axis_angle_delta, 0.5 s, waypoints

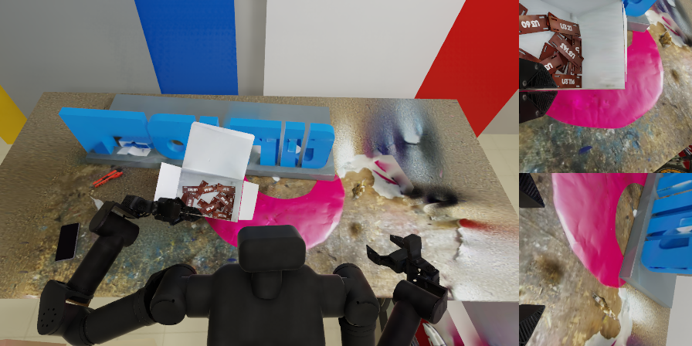R 266 -444 160, 75 31 -59, 38 -93 -1, 103. L 330 242 235, 21 -64 -74, -91 16 -39, 2. Camera -156 29 1258, 55 -2 -83, 0 -100 2

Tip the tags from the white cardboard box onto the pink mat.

left position: 1.9 -1.9 0.6; rotation: 0.56 -0.50 -0.66 9.5; gripper: 0.0
